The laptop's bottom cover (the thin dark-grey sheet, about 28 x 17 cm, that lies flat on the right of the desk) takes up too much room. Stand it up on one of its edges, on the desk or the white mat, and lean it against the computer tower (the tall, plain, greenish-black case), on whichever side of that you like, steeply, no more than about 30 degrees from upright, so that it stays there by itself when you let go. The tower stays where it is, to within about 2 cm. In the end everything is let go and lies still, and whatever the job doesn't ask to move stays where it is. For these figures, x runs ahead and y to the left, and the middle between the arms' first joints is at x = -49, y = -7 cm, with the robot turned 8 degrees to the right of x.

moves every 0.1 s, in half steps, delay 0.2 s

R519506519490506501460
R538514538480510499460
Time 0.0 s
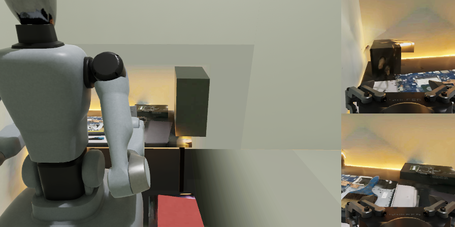C523 R449631550480526594598504520102e469611389 L344640572505529596600501494102e334628413

R551502555478514499460e539542580
R554498559478514499472e549542593
R533492544488508497484
R535498546486510499492
R545514547478512499500e685460619
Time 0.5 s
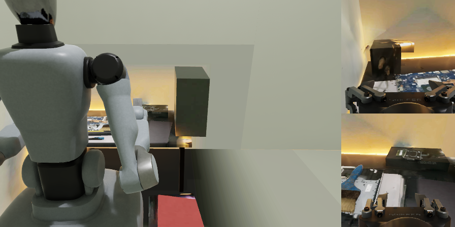C523 R459636559488544589599507510050e476617403 L344640572505529596600501494102e334628413

R536504542484506493500
R536508542484506493500e620450605
R541516548478510499500
R543506544484508495500
R537504544486508495500e557456589
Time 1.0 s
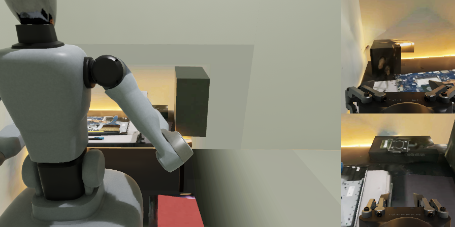C523 R468640568496560580600510498046e503611425 L344640572505529596600501494102e334628413

R534514540482508497500e553450591
R543506546484508495500
R526500529492504498500
R519500523494504498500e520472539
R519508519490506499500e521470543
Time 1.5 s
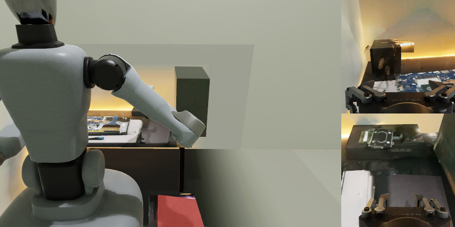C523 R477643578502571570599507490046e516602446 L344640572505529596600501494102e334628413

R523504523492506496500
R517502519494504498500
R513504515494502500500e514474527
R511504513496502500500e520466529
R517502515496504498500
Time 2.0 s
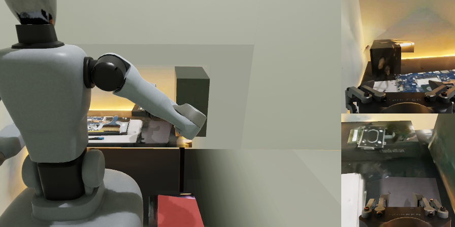C523 R481645581505576565599506486046e518597454 L344640572505529596600501494102e334628413

R513504511494504498500
R511502511e511474523
R502500508e515472517
R506498504
hold
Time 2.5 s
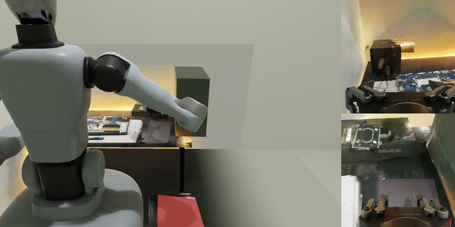C523 R483646584507578562598505483046e521593460 L344640572505529596600501494102e334628413

hold
hold
R503504518496500502500
R504510536494500502500
R507514558492500502500
R506520568488500501500e493464583
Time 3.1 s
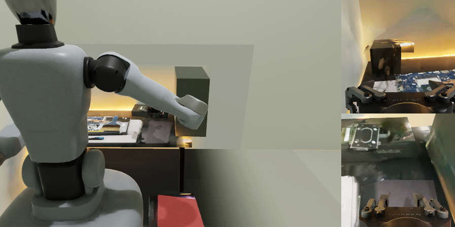C523 R484647586506579561598505483046e521591463 L344640572505529596600501494102e334628413

R511510553492502498500e498460566
R511506555494502498500
R505518560492500500500
R505524548494500500500e489462557
R508524528e496470536
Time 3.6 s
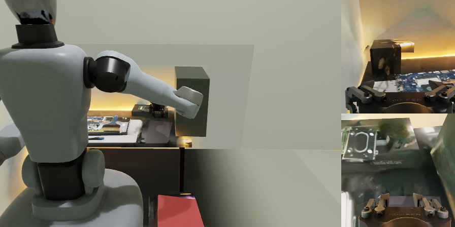C523 R485652599505584554598505483046e519586477 L344640572505529596600501494102e334628413

R506522508
R504520502
R498514498
R498514496e509472512
R498512494e511464513
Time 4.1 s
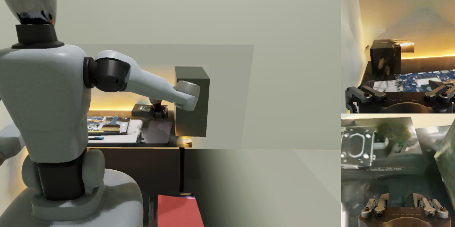C523 R486657604506585552598504482046e517581484 L344640572505529596600501494102e334628413

R504508494
R501510490
R501512486
R499514476e512478497
R498514468e516472495
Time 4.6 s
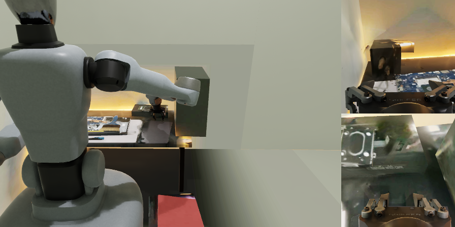C523 R486658604505585553598505482045e519576485 L344640572505529596600501494102e334628413

R495514454
R493514444
R490514438
R490514438
R490514438
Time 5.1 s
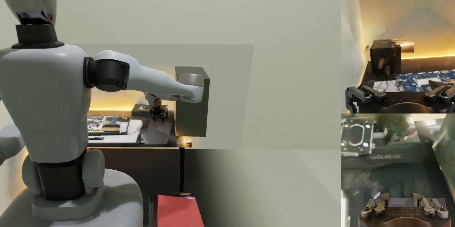C523 R485658597506584554598505482045e523572482 L344640572505529596600501494102e334628413

R490514438e519480475
R490514436e519480477
R492514436494498500500
R493514446494498500500
R494514458
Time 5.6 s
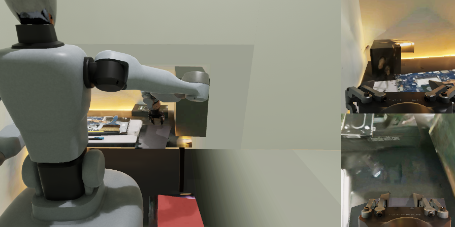C523 R484658585506584554598505482045e527569475 L344640572505529596600501494102e334628413

R495500474
R495486486
R498464496
R498442502
R498456506
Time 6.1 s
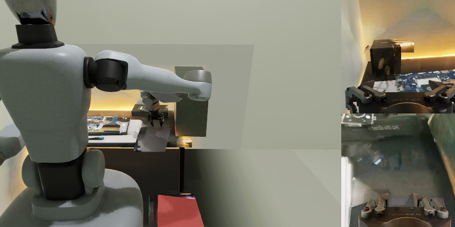C523 R483657579505586551598505482045e529567472 L344640572505529596600501494102e334628413

R496480504
hold
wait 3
R497496490514506505500
R495492482527512510500
R490500467529512514500
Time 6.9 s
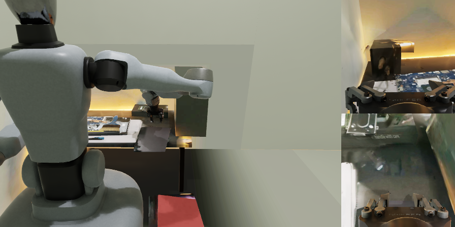C523 R483650580505584554598506481045e530564470 L344640572505529596600501494102e334628413

R488502463529512514500
R490502461527512512500
R488502461527512512500
R488502463529512514500
R488506461529512514500
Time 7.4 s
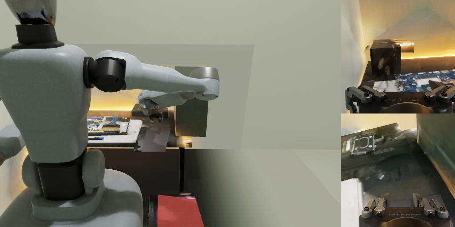C523 R483646574505566575593523473045e534562460 L344640572505529596600501494102e334628413

R489506457527512514500
R487506453525512515500
R489504447525512517500
R487506443525512521500e496530474
R488508431519508523500e495550416
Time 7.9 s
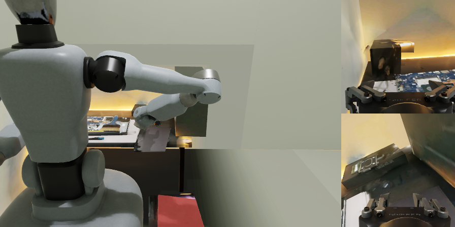C523 R482643565508543590586543472045e534564454 L344640572505529596600501494102e334628413

R491508418515506525500
R502504430513506521500e484552359
R511502415511508525500e474542333
R518502401512508527500e468524322
R520502399512506527500e464506332
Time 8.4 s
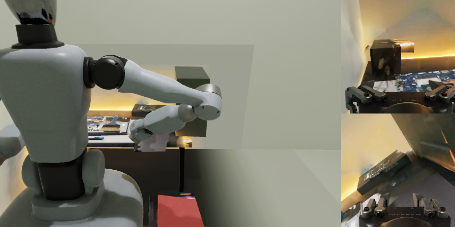C523 R478642554506530595576561477045e532572438 L344640572505529596600501494102e334628413

R524504394510508527500e459492342
R522506399507508526500
R511504417505504522500
R506502426507502520500e454484402
R506500424509504521500e437488389
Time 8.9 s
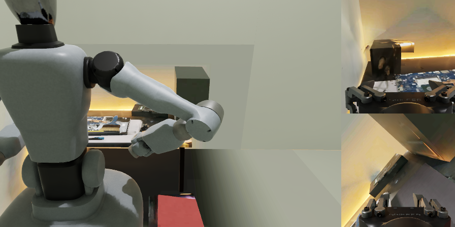C523 R479642533502520598558579482045e524574406 L344640572505529596600501494102e334628413

R514506423507506522500
R510504425507504522500
R506504424507504522500e423482408
R506506428507504520500e408488405
R514508425509506521500
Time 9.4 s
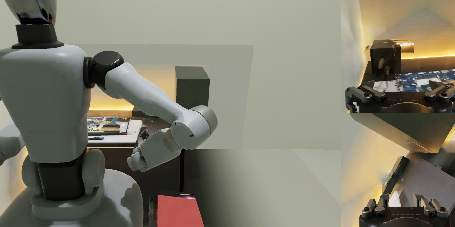C523 R479641516500511599541591490045e513569386 L344640572505529596600501494102e334628413

R512512423509504525500
R506516438505504520500e454490463
R503540454505502522500e455520477
R504556464508500530500
R507550478503500520500
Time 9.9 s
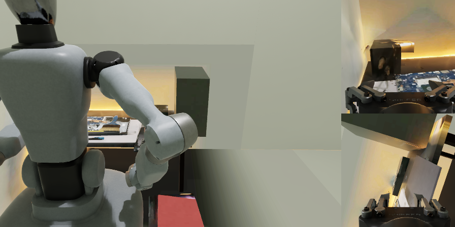C523 R479643500500503600520598497045e498568372 L344640572505529596600501494102e334628413

R502552500503500514500
R499560516505498520500
R499566518503498520500
R500540540503498512500
R497518560502500506500e487548521
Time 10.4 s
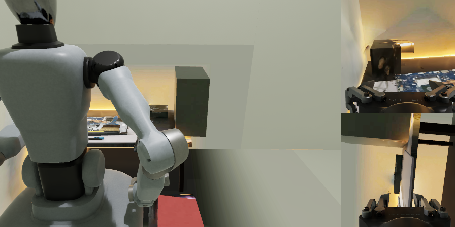C523 R479657498499498600501600502045e493579374 L344640572505529596600501494102e334628413

R498506566502500504500e487542519
R500500542
R502500534
R500502532500500502500
R498498534
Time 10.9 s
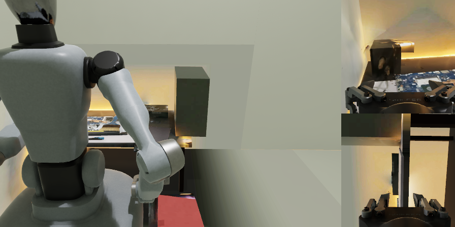C523 R479661510498497600496600503045e492589379 L344640572505529596600501494102e334628413

R498498526
R497498522
R497500518
R497500516
R499500516
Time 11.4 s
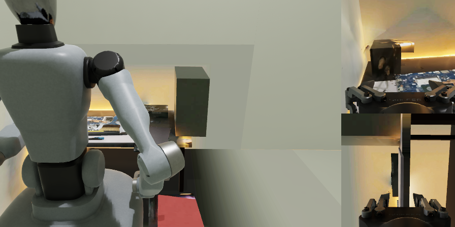C523 R478661517498497600495600503045e492593381 L344640572505529596600501494102e334628413

R499500516500502502500
R499500512
R498500506
hold
hold
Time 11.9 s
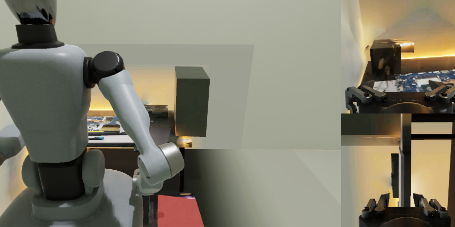C523 R478661520499497600494600503045e492595383 L344640572505529596600501494102e334628413

hold
R500502500498500500460
R500502500500500500460
R500498500500500500465
R500500498500500500485
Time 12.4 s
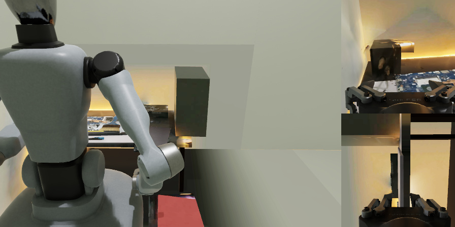C523 R478661520499497600494600503025e492595383 L344640572505529596600501494102e334628413

R500500498500500500495
R500500498500498500495
R500500500500498500495
hold
hold
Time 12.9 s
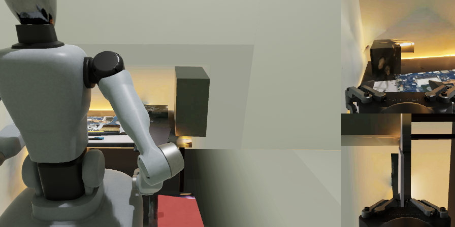C523 R478661520499497600494600503005e492594383 L344640572505529596600501494102e334628413

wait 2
R502482502499500484495
R504464506500498468495
R507456512502498462495
R509458518502498462495
R511460525502498462495
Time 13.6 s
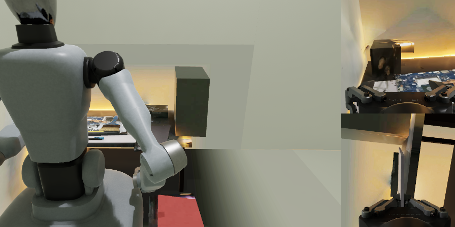C523 R479658521497499600509600502005e494592383 L344640572505529596600501494102e334628413

R516458529504498462495
R518460533504498462495
R518460537504498462495e517494509
R522460541504498462495e513498509
R529460542504498462495
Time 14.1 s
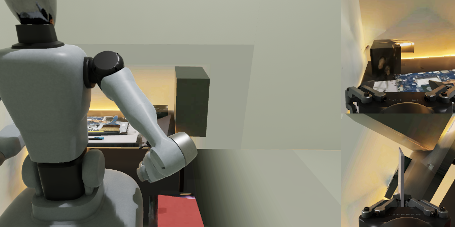C523 R483650527495501600543590502005e501588385 L344640572505529596600501494102e334628413

R533462546504498460495
R531462548504498460495e513504515
R533466548504498462495e505510512
R539468548504500464495
R540476542502500466495
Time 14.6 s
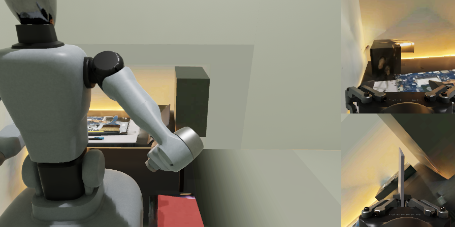C523 R489642537492502600572570504005e506587389 L344640572505529596600501494102e334628413

R534482536502498470495
R530488528501498476495e503508510
R521492517501500486495e490512501
R521492513501502490495
R517492513501502488495
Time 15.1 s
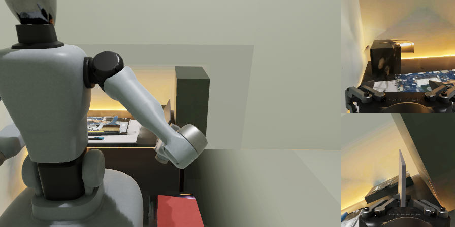C523 R495637545491504600587549506005e509588393 L344640572505529596600501494102e334628413

R517492515501500488495
R515492513501500488495
R515492513501500488495
R515494511501500490495e498506504
R515494511501500490495e498508504
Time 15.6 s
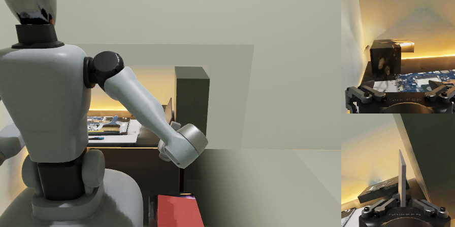C523 R499636548492505600591540506005e510588394 L344640572505529596600501494102e334628413

R512494507
R508496504
R504496502
R502496502
R502496502
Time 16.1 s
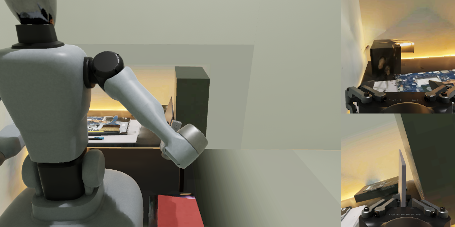C523 R501635549492505600593535506005e510589395 L344640572505529596600501494102e334628413

R502496502
R502496502
R502496502
R500496502
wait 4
R504496504
R508494506
R508494504
R508502504
R510508503
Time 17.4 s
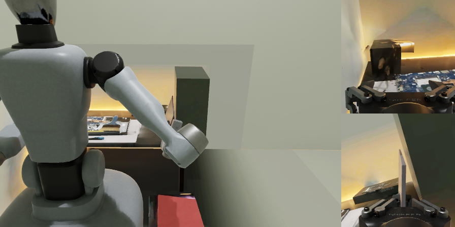C523 R502634550492504600593535506005e510589396 L344640572505529596600501494102e334628413

R510508503
R506510504
R502510502
R500508500
R498506500
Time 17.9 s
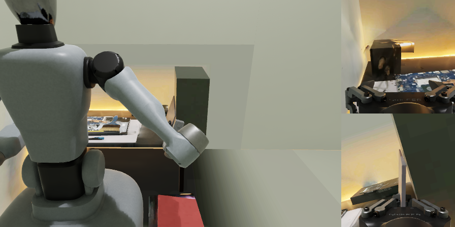C523 R504635551492504600594535506005e510589396 L344640572505529596600501494102e334628413

R498506498
R500506498
R500506498
R500506498
R500504498
R500504498
R500504498
R500504498
R500504498
R500504498
R500504498
R500504498498500500524
R500504498498500500524
R500500500500500500520
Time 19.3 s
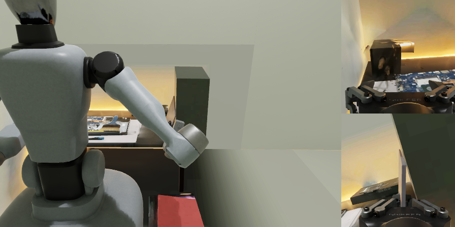C523 R504635551492504600593535506006e510589397 L344640572505529596600501494102e334628413

R500496502500500500506
R500496502
R500496502
R500496502
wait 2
R501496482
R504492464
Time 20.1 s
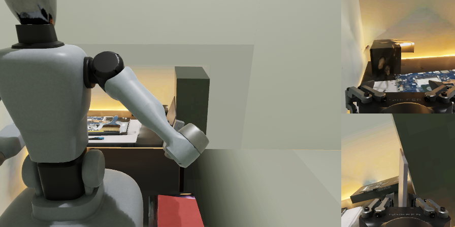C523 R504636551492505600593535506028e511588396 L344640572505529596600501494102e334628413

R507490442
R508488429
R507492442
R507490442e467476450
R506486438e459476444
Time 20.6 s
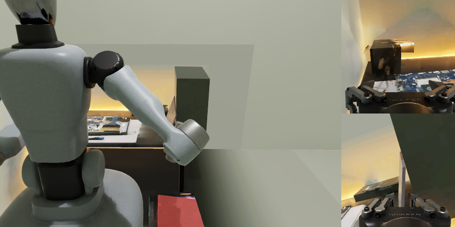C523 R505633540492505600593535506028e509582389 L344640572505529596600501494102e334628413

R510490437
R506494462
R504494470
R502492470e470494472
R504494468e464496470
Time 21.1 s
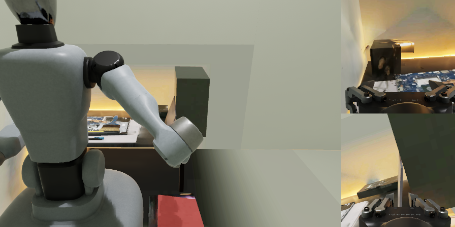C523 R506631528492505600593535506028e503576379 L344640572505529596600501494102e334628413

R504494474
R503494480
R501496482
R501496484e479500485
R501496484e475504485
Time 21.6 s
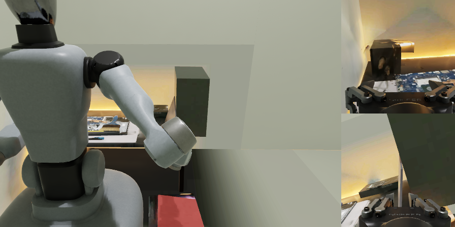C523 R507630522492505600593535506028e498574374 L344640572505529596600501494102e334628413

R503496484
R501498488
R502498494
hold
hold
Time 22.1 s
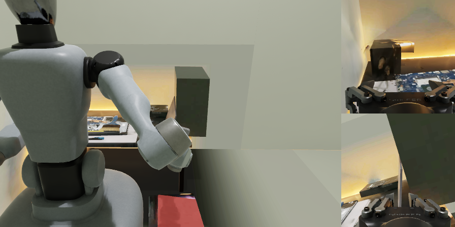C523 R507629519492505600593535506028e494573372 L344640572505529596600501494102e334628413

hold
hold
hold
hold
hold
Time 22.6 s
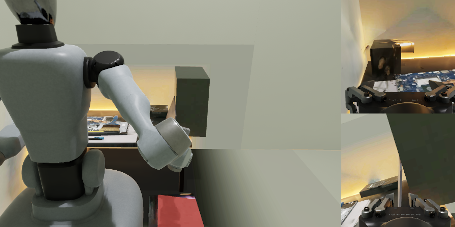C523 R507629519492505600593535506028e494573371 L344640572505529596600501494102e334628413

hold
hold
hold
hold
hold
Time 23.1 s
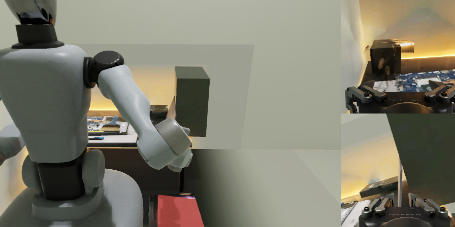C523 R507629519492505600593535506028e494573371 L344640572505529596600501494102e334628413

hold
hold
hold
hold
hold
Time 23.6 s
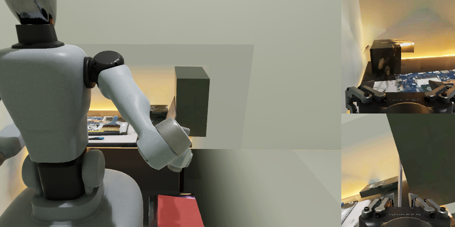C523 R507629519492505600593535506028e494573371 L344640572505529596600501494102e334628413

done
